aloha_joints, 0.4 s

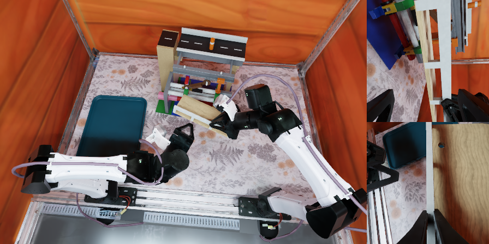R joints 31 71 70 -50 -36 -22, 226 -66 260, 15 77 -62, 92 -33 -19, 7. L joints -81 65 47 -11 -56 -105, 192 22 255, 90 -35 -28, 19 -27 94, 64. Camera -135 19 940, 47 2 -88, 8 -100 2
[-1.409, 1.143, 0.814, -0.188, -0.981, -1.828, 0.71, 0.540, 1.232, 1.213, -0.864, -0.633, -0.393, 0.08]

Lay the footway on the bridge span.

[-1.415, 1.124, 0.815, -0.124, -1.038, -1.819, 0.72, 0.537, 1.243, 1.225, -0.843, -0.664, -0.375, 0.00]
